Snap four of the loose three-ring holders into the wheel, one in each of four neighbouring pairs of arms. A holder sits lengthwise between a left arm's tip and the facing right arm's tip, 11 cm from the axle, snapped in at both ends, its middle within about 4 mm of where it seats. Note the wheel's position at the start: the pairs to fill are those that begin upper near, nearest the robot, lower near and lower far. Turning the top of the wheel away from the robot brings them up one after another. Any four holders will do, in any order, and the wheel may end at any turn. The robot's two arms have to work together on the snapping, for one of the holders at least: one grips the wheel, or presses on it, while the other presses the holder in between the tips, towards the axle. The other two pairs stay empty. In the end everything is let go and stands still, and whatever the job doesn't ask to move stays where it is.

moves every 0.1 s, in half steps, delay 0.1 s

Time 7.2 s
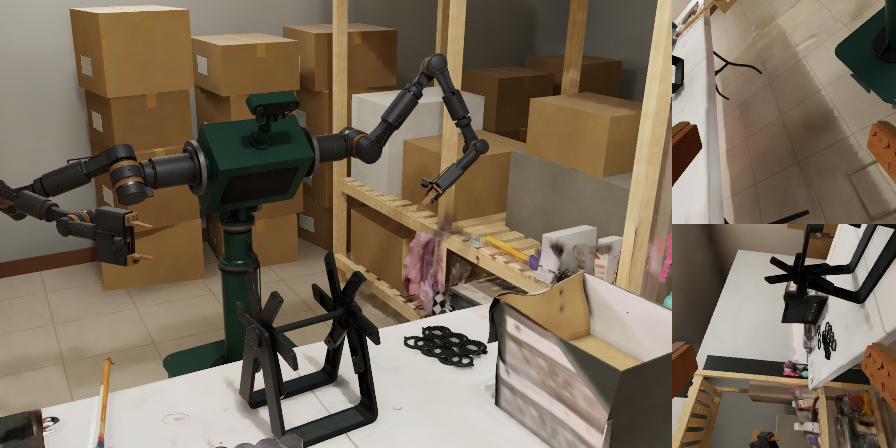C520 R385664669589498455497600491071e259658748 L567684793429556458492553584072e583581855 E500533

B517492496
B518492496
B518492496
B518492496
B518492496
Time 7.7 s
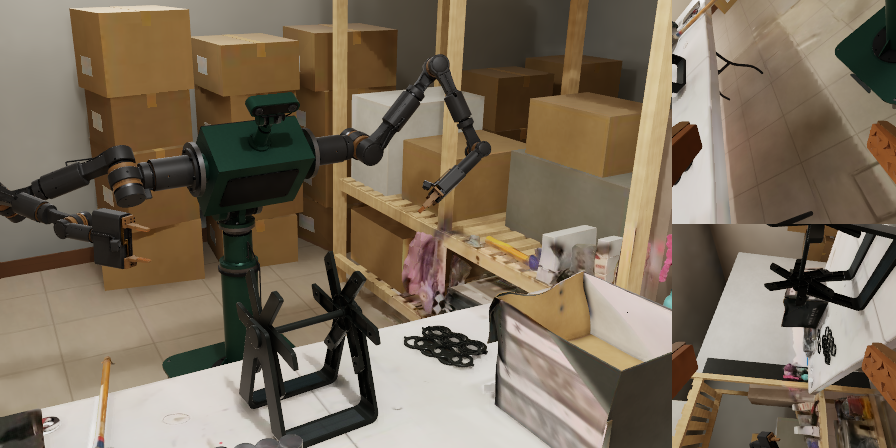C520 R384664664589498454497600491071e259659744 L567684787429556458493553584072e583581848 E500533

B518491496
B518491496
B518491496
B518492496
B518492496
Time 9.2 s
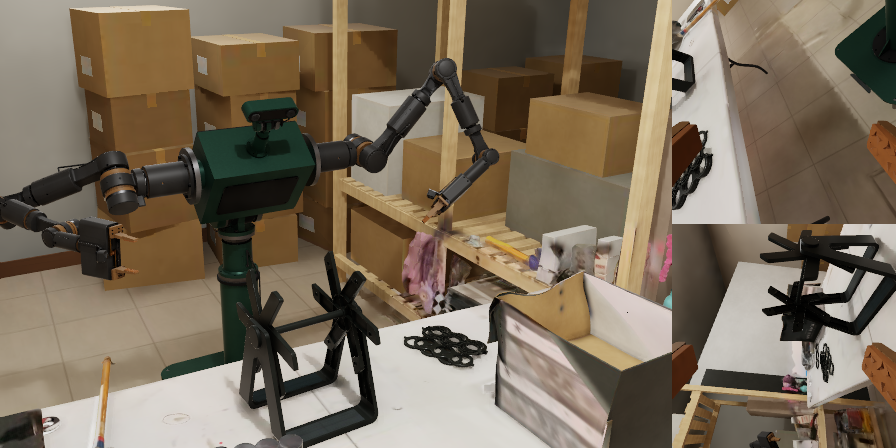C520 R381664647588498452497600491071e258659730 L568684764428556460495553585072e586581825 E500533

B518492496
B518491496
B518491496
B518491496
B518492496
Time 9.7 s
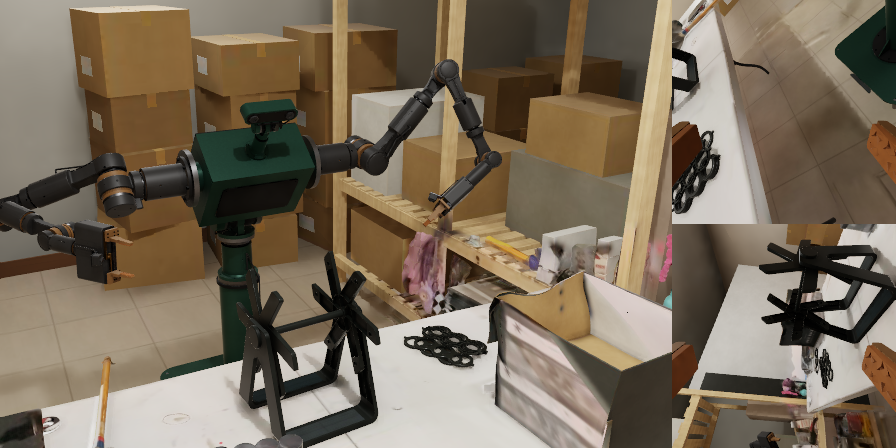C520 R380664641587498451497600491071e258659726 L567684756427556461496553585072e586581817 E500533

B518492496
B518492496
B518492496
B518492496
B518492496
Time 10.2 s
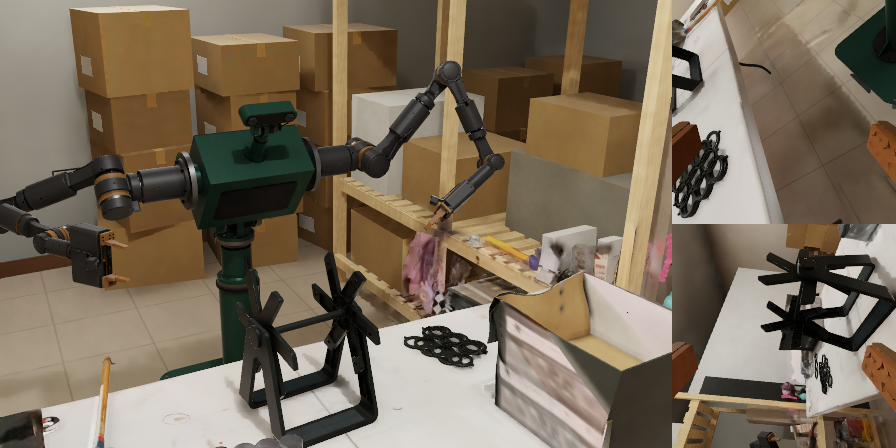C520 R379664636587498450497600491071e257659722 L567684750427556462497553585072e587581810 E500533

B518491495
B518491495
B518491496
B518492496
B518492496
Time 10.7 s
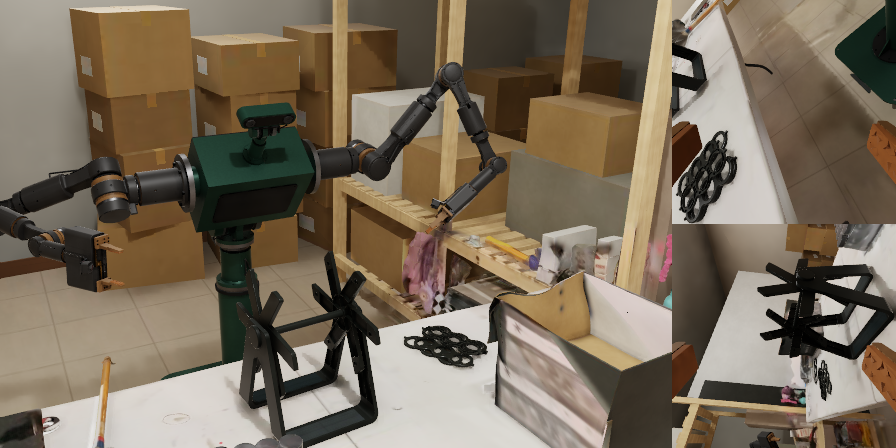C520 R377664629586498449497600491071e257659717 L567684741426556463498553585072e587581802 E500533

B518492496
B518492496
B518492496
B518492496
B518492496
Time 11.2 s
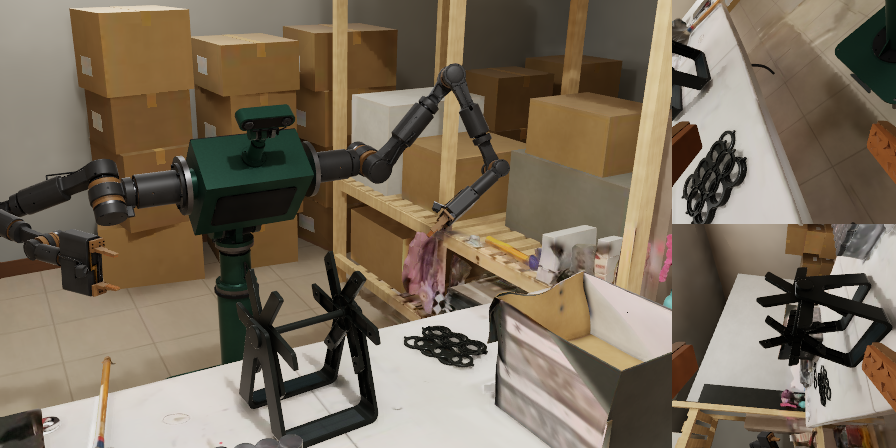C520 R376664624586498448496600491071e256659712 L567684734426556463499553585072e587581794 E500533

B518491496
B518491496
B518491496
B518492496
B518492496
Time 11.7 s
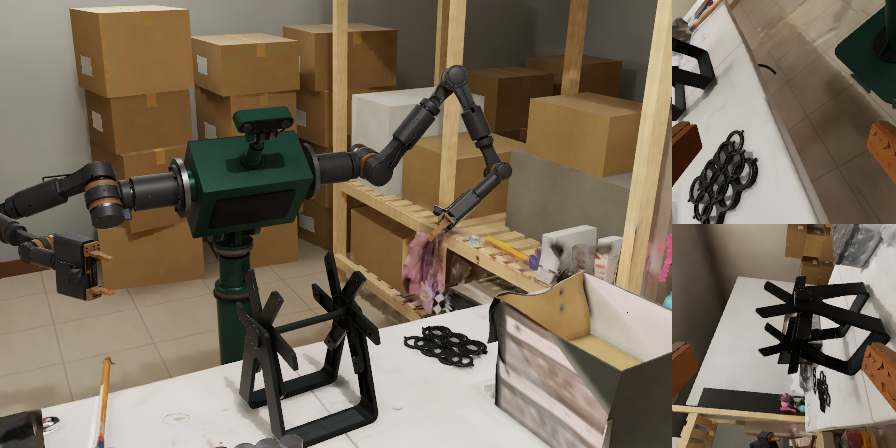C520 R375664618585498447496600491071e256659708 L567684726426556464499553585072e588581786 E500533

B518492496
B518492496
B518492496
B518492495
B518492495
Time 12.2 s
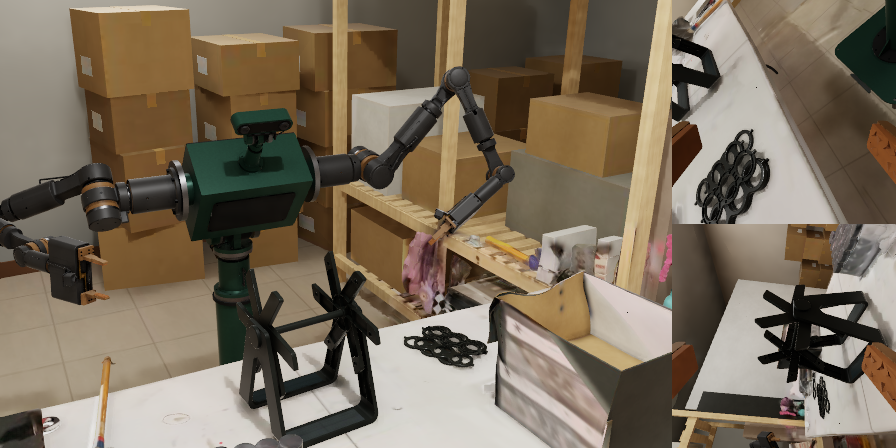C520 R373664612585498447496600491071e255659703 L566684718425556465500553585072e588581778 E500533

B518491496
B518491496
B518491496
B518492496
B518492496
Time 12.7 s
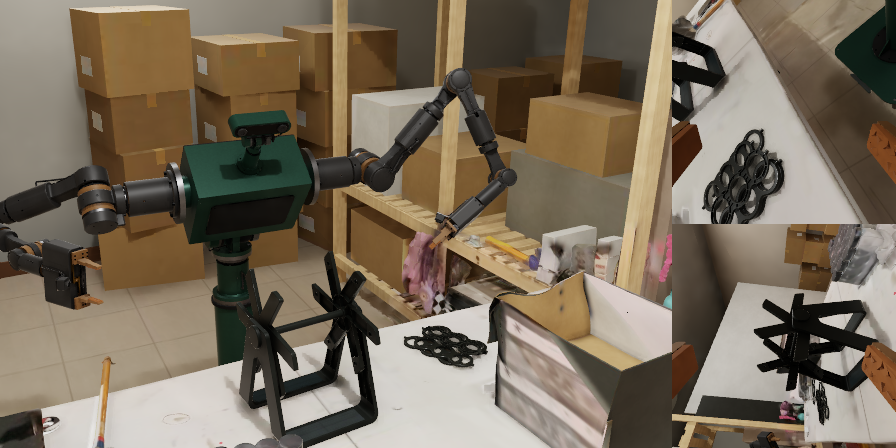C520 R371664606584498446496600491071e254659699 L566684711425556466501553585072e588581770 E500533

B518492496
B518492496
B518492496
B518492496
B518492496
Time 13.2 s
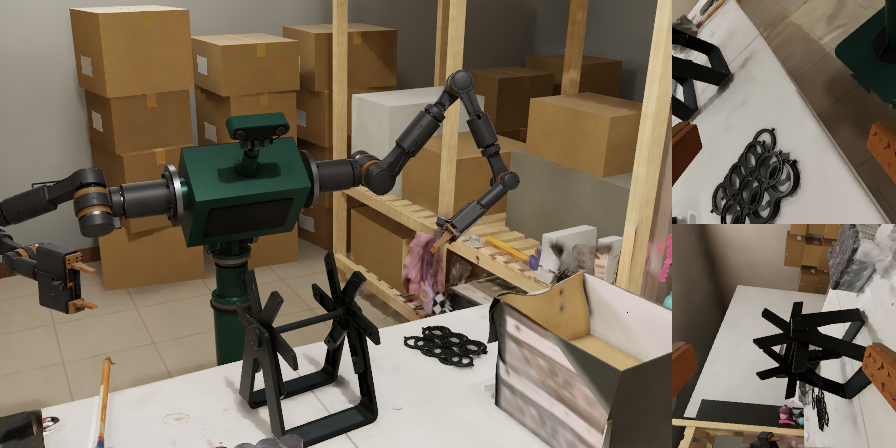C520 R370664601583498445496600491071e254659694 L565684703425556466502553585072e588581763 E500533

B518492496
B518492496
B518492496
B518491496
B518491496
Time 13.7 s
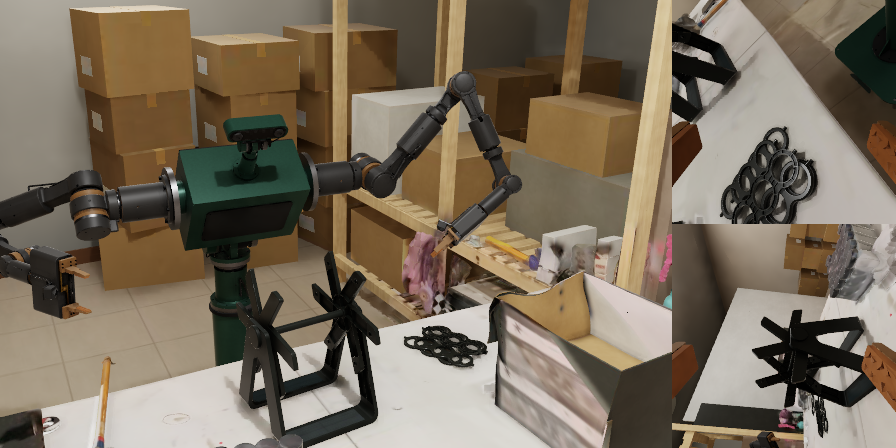C520 R369664595583498444496600491071e253659690 L565684696424556467503553585072e588581755 E500533

B518491495
B518492495
B518492496
B518492496
B518492496
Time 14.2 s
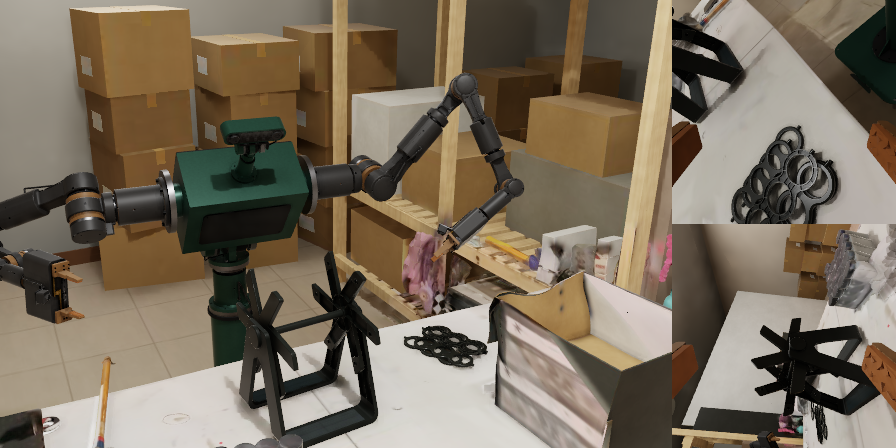C520 R367664590582498443496600491071e252659685 L564684688424556468504553585072e588581747 E500533

B519492496
B519492496
B519492496
B518492496
B518492496
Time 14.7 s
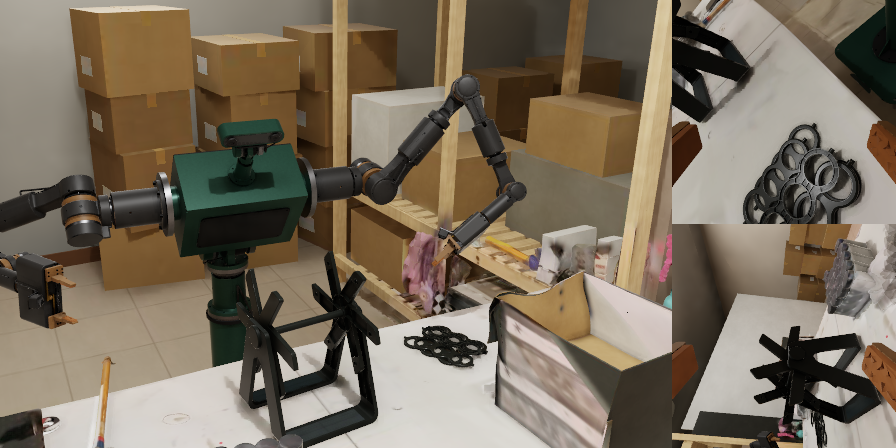C520 R365664584582498442496600491071e252659680 L563684680424556468504553585072e588581739 E500533

B518492496
B518492496
B518491496
B518491496
B518491496
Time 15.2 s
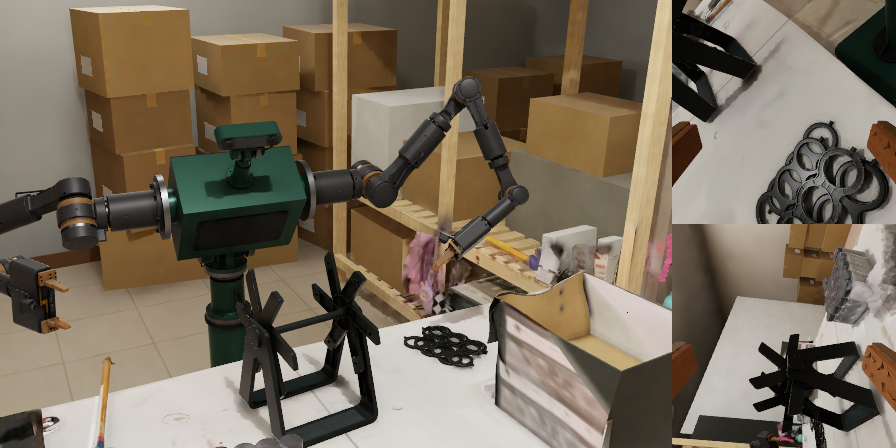C520 R363664578581498442496600491071e251659676 L562684673423556469505553585072e587581731 E500533

B518492496
B518492496
B518492496
B518492496
B518492495
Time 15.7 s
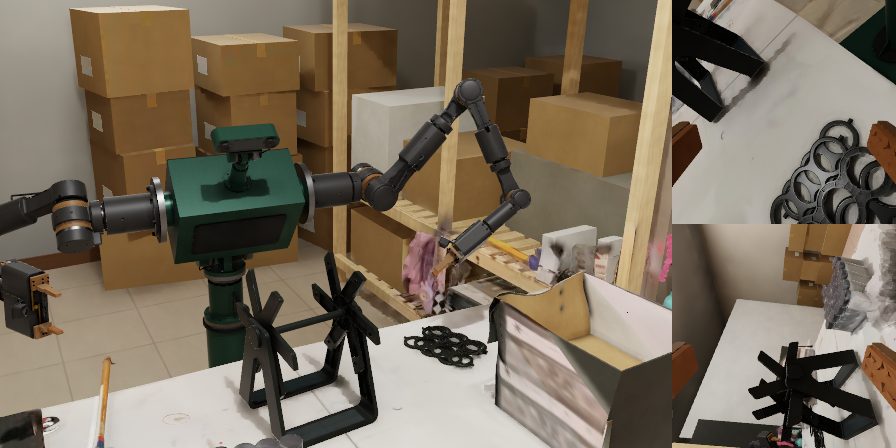C520 R361664573581498441496600491071e250659671 L561684665423556470506553585072e587581724 E500533

B518492495
B514494497
B509496498
B505498499
hold
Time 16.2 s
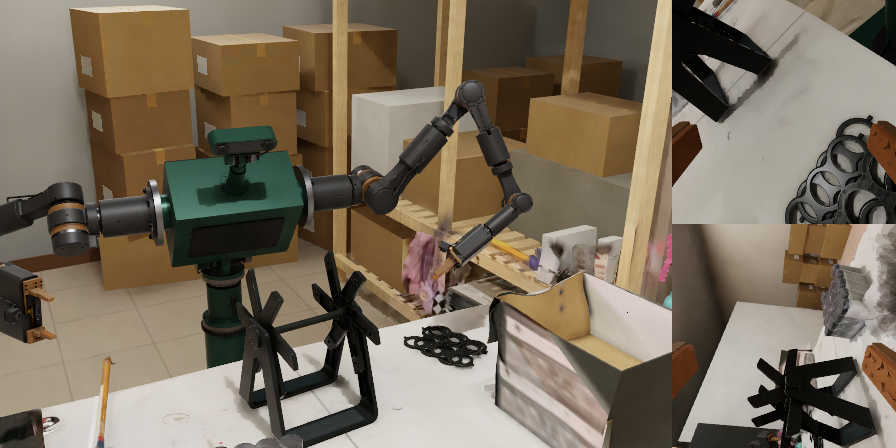C520 R360664568580498440496600491071e249659668 L561684659423556471507553584072e587581717 E501534

hold
hold
Re501510503 E597552
Re501510503 E596552
E550519
